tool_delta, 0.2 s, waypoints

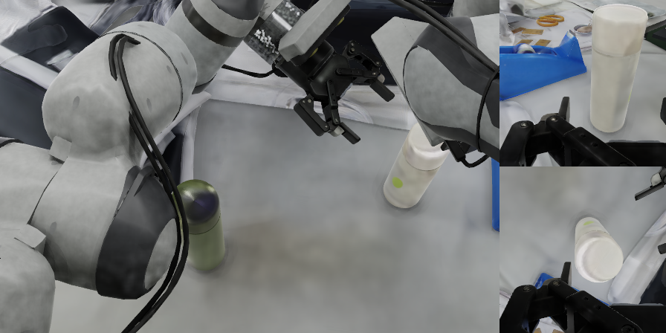R 233 719 407, -4 100 4, -38 -5 92, 87. L 186 826 462, 75 33 -57, -61 2 -79, 88. Camera 956, 0 91 42, 100 0 0

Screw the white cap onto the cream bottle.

R490490492504497496501 L509506493495499500500
